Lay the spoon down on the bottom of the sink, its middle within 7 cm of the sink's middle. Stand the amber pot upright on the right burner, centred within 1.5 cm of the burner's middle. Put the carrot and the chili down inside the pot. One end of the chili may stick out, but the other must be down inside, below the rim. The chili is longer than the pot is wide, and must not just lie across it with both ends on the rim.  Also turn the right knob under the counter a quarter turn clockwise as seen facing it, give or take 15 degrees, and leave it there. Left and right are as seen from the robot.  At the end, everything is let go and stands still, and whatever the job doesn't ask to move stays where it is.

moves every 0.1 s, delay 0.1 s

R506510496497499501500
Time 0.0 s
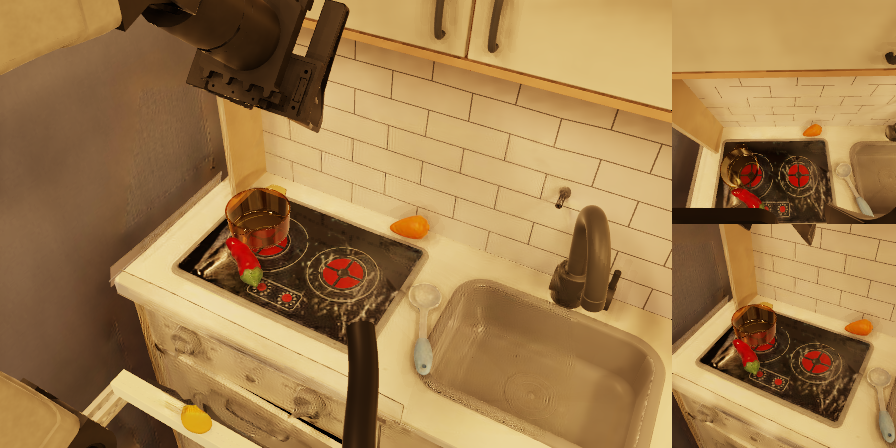C542 R486584381536567565587502451072

R513521493494498502500
R522536485489495502500
R526550481484491504500
R531559478480486504483
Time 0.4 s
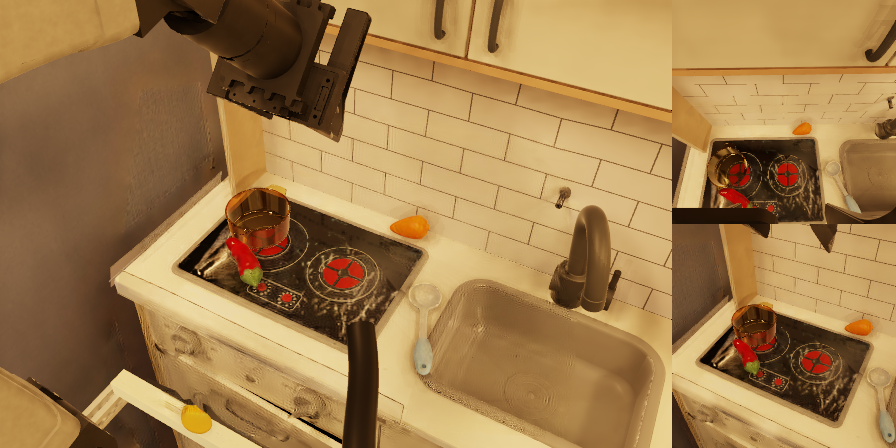C542 R492586378537569563587499450072

R534563476477483504483
R534568474474480505482
R534569474472478505494
R535566479475478503488
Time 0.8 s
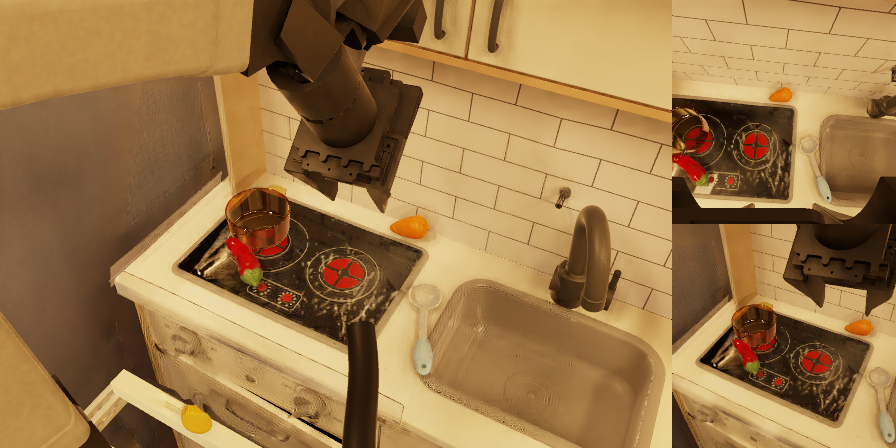C542 R505604370526584548592494461043

R538561484479479501500
R534556487482483501495
R533552489484486500500
R526543497488489499500
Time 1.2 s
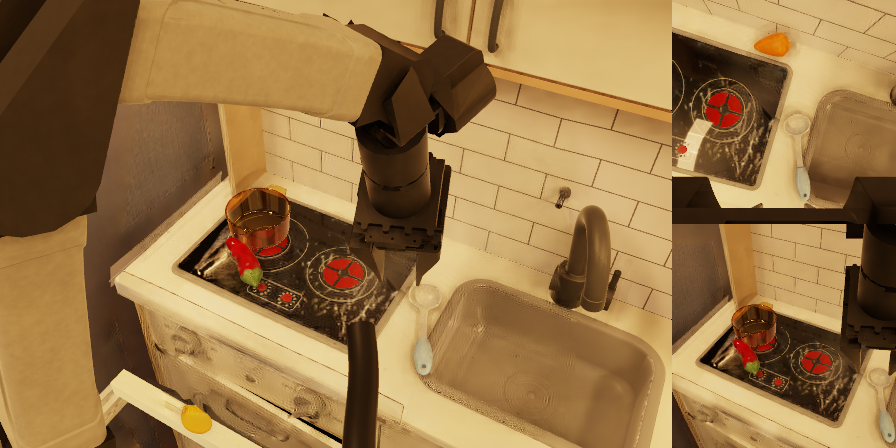C542 R517626364513594530598492482035

R523536503491492499500
R515525506494495500500
R509518507496497500500
R503512503497498500500
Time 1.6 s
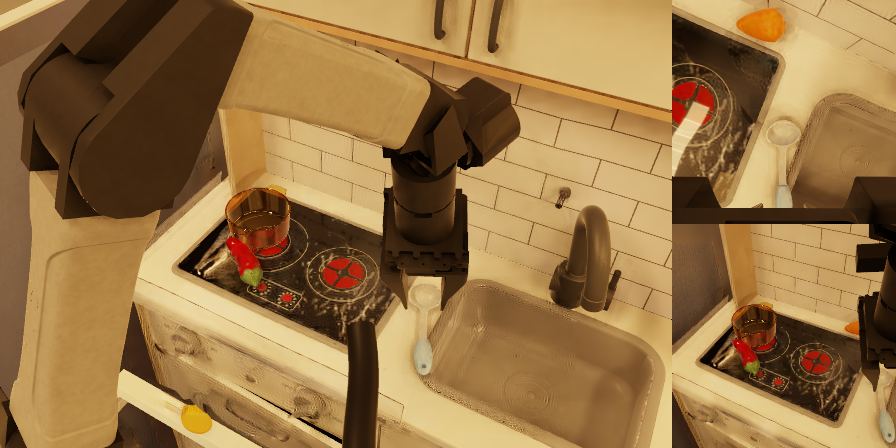C542 R523634366512596526599491488035

R502509501497499500500
R500508499497499501500
R499509499497499501500
R498510498497499501500
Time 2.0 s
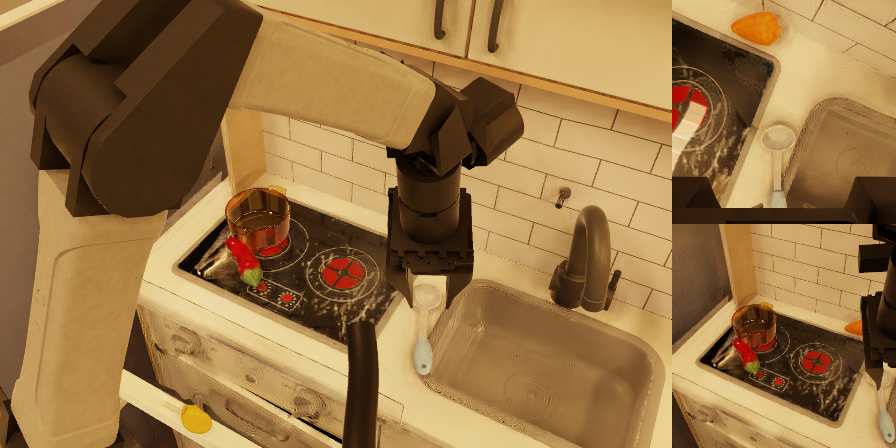C542 R524634367513596527599490489035

R498510498497499501500
R498508498497500501500
R498505499
R498503500
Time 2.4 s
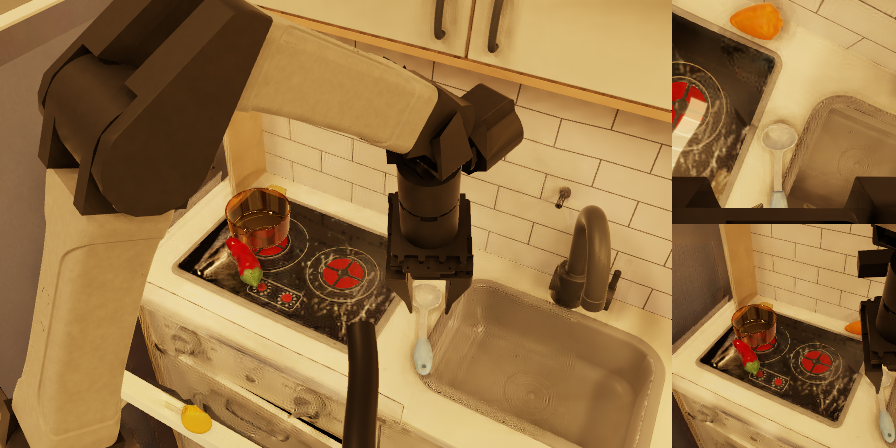C542 R523636366512596524599491489035

hold
hold
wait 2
R496513499499500502500
R492525499498501503500
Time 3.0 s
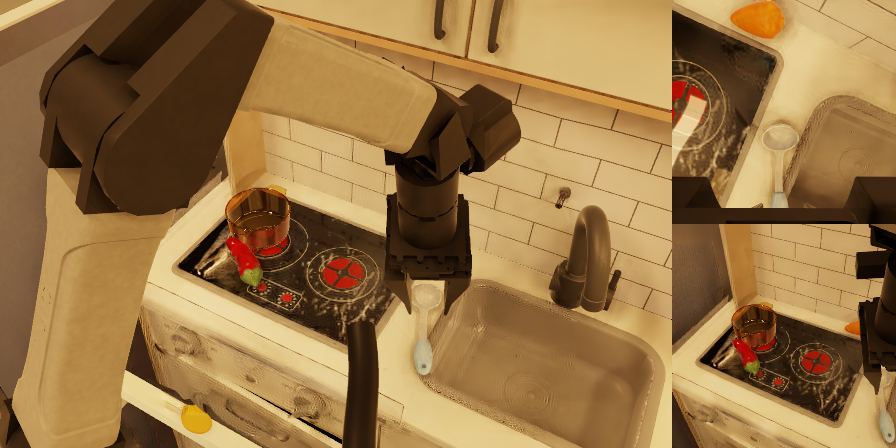C542 R524637367512596524599490490035

R492533500498501503500
R490537498497501504500
R490529496497501504500
R491521495497501504500
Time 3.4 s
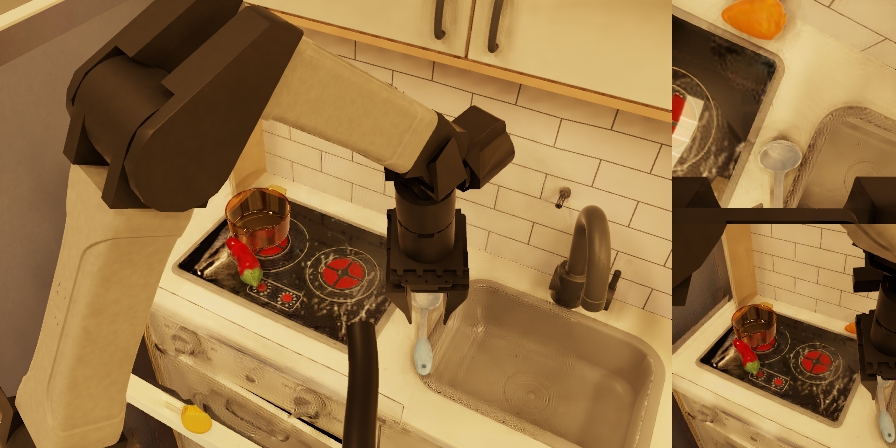C542 R524645369512596524599490490035

R496510498499502502500
R500504502500502500500
R500503501
hold
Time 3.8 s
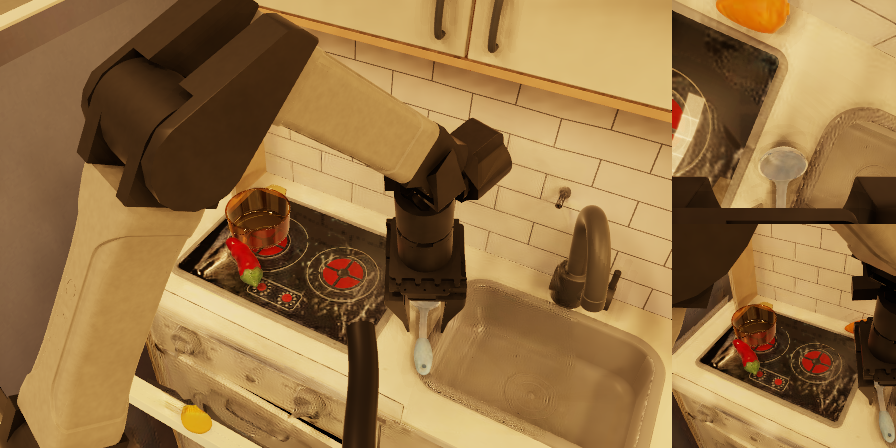C542 R524647369511597523599491490035

hold
hold
hold
R499501500500501501465
R499501500500500501465
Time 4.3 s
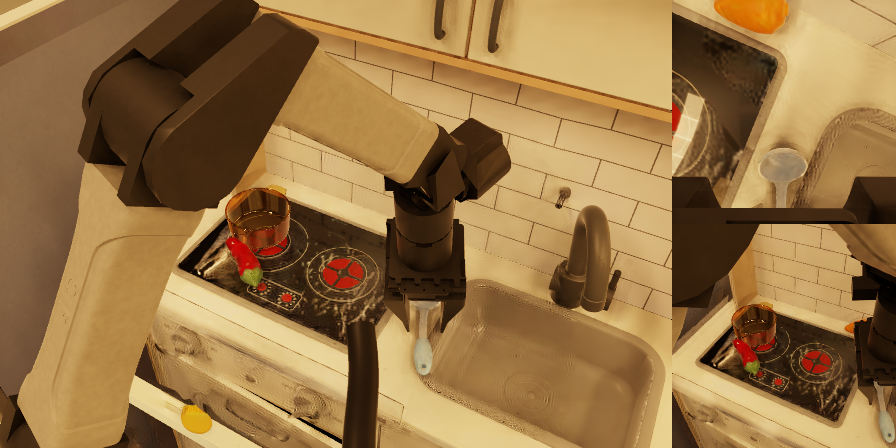C542 R525647369514596523599488489022

R496502500501500502479
R494503500501500503494
R494503499501499503495
R494503499501500503495
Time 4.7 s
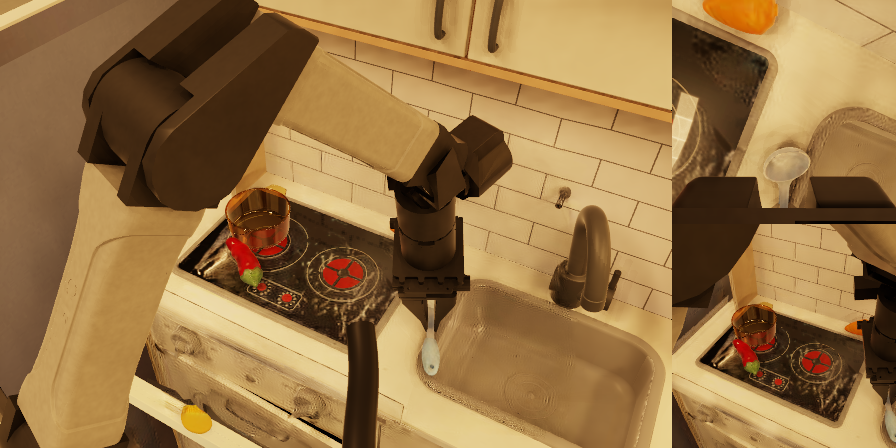C542 R525647369514596523599488489006

R498488503502499501495
R501473506504499500495
R508465502505504497495
R521458500506508492495
R539467492507516487495
R552480485507522484495
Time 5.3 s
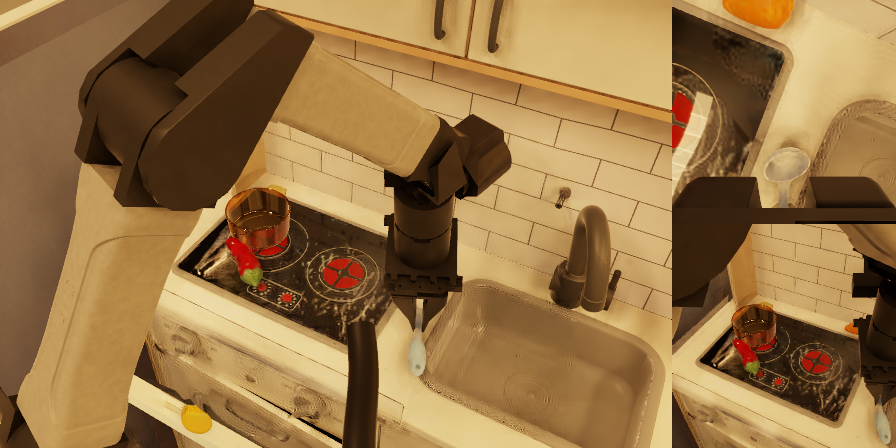C542 R523644368510597523598493484006

R566484485507524482495
R569483485505524484495
R554500487501520487495
R542516488500517489495
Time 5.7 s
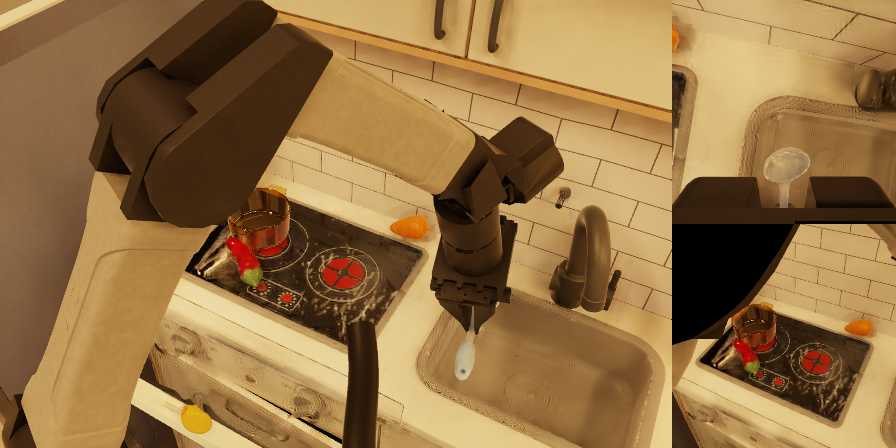C542 R539643365527592528592484464006

R525533487498513492495
R516544487497511494495
R509542484495508497495
R506536484494506499495
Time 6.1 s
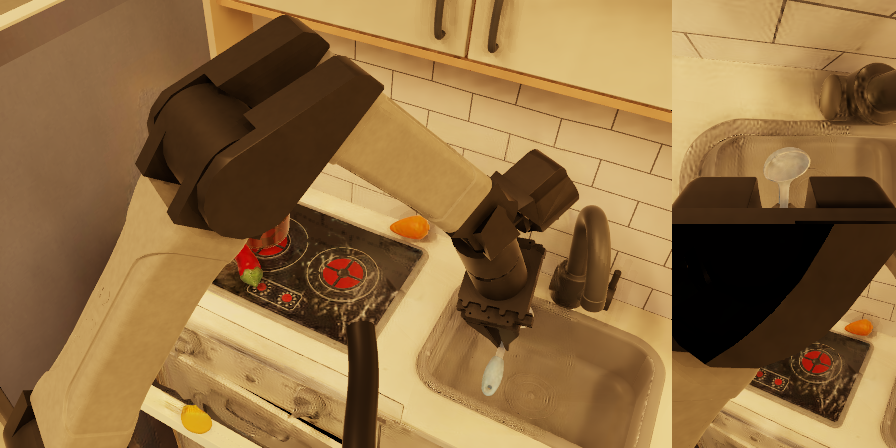C542 R547654366536589528586480454006

R507522490495504497495
R508512496497502495495
R508505495497502495495
R507502492496503496495
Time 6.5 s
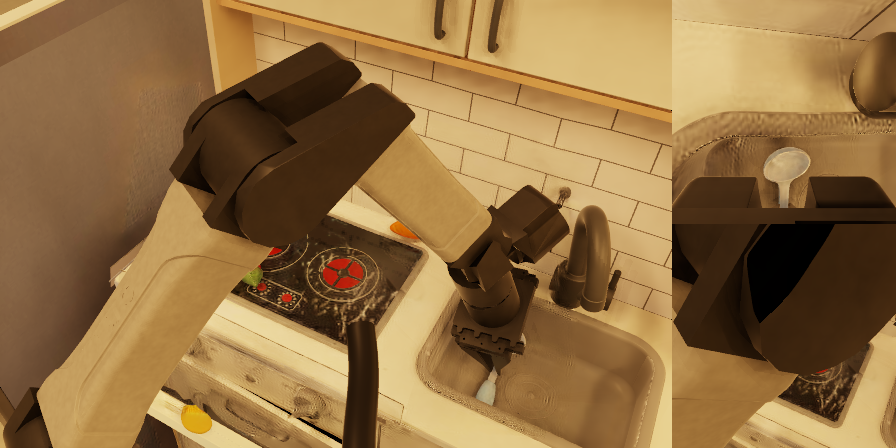C542 R546663366535590526586480452006

R506500491496503497495
R506500491496503497495
R506500491496502497495
R506500491496502497495
R505500492496502497495
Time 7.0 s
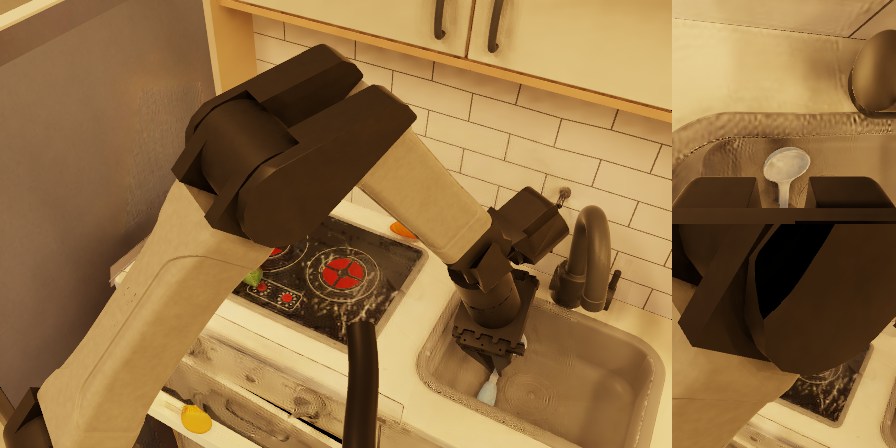C542 R547663365536590525585479452006

R504499494497501497495
R503498496
R502499498
hold
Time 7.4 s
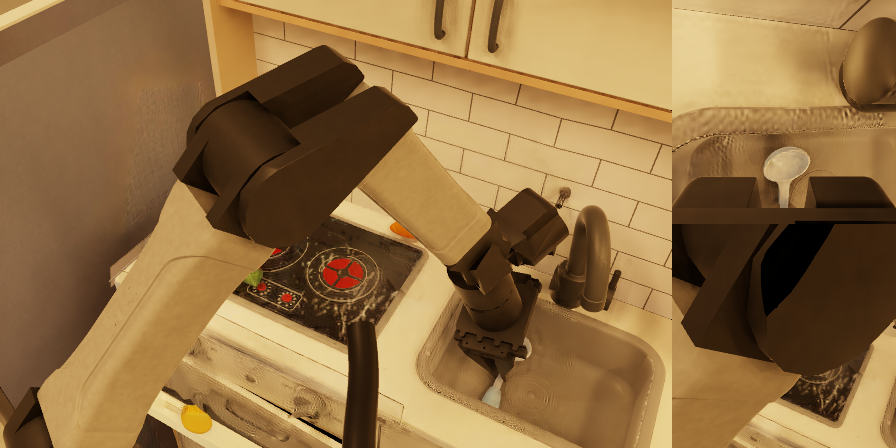C542 R548664364539590522584476451006

hold
hold
hold
R500496501501500500514
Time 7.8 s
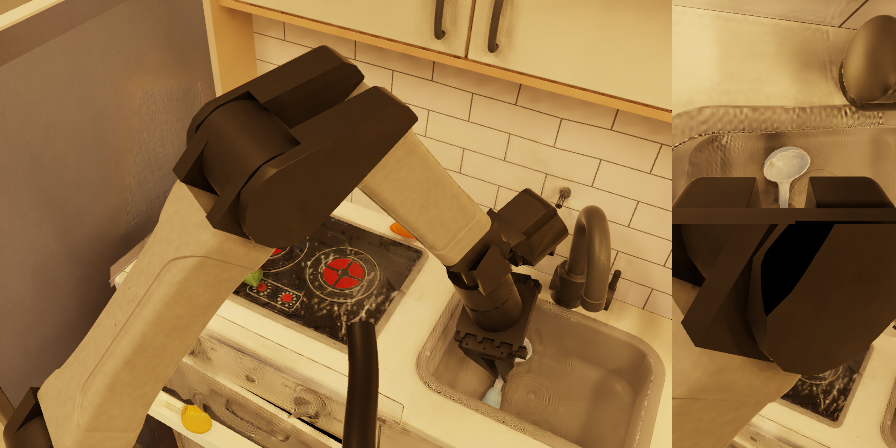C542 R548664364539590522584475451006

R500493501501500500514
R499485501501500500513
R498477500
R492461501
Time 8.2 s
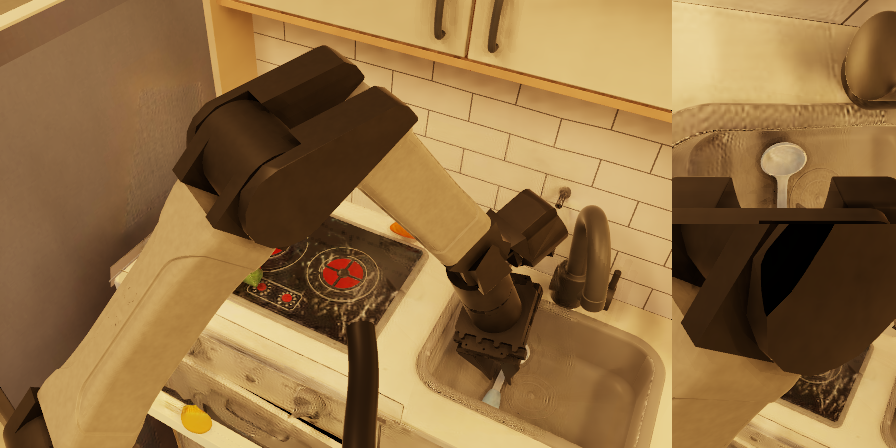C542 R547664363538590521584476452020

R489443505504499497500
R479428507507500496500
R467422510509501497500
R454424511510504499500
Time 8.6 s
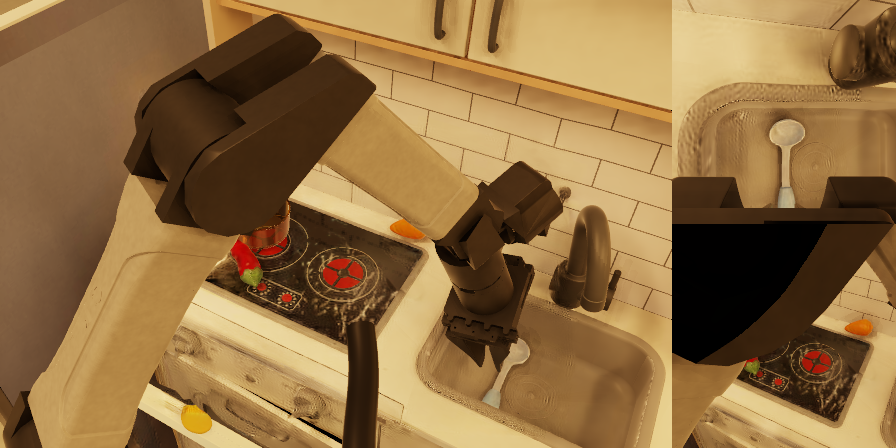C542 R539648361537591521585477452019

R449429511511506500500
R447437513512508501507
R447443515513510502507
R443456524515512503510
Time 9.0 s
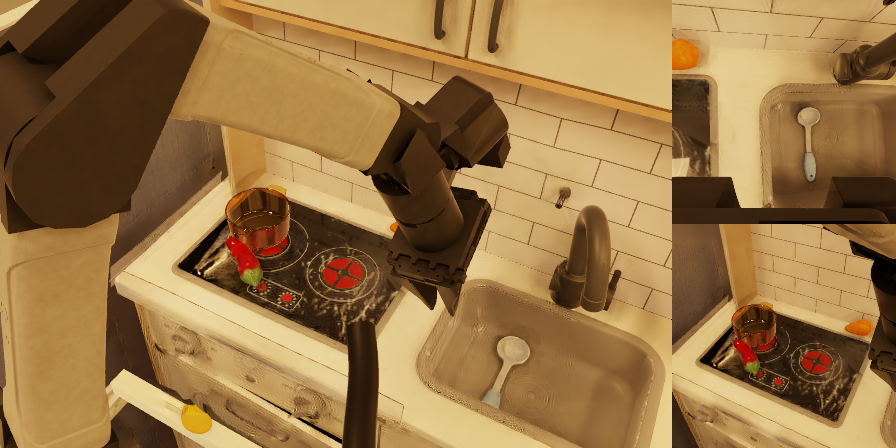C542 R523628365537589528583482447026

R439466531516514504505
R434480538516514506508
R432489542515515507500
R433500543513516507505
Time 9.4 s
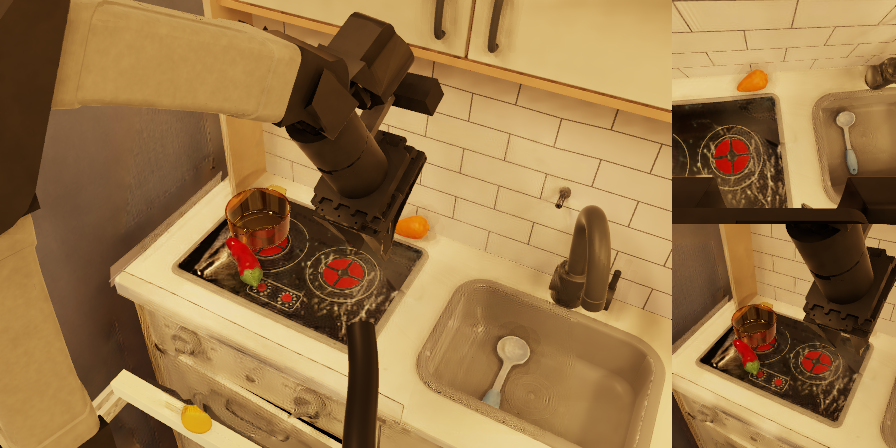C542 R502621377537586536579492440034

R436507544512517506500
R444507540512517505500
R451507537511516505500
R465507532508514504500
